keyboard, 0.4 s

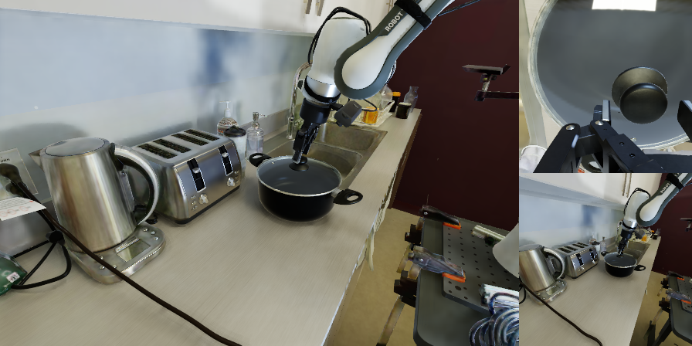R 126 288 665, -16 98 11, -50 1 -87, 64. Camera 450, 1 46 89, 100 -3 0

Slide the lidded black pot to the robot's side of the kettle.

> d17 r24 s19 q15 l2 x9
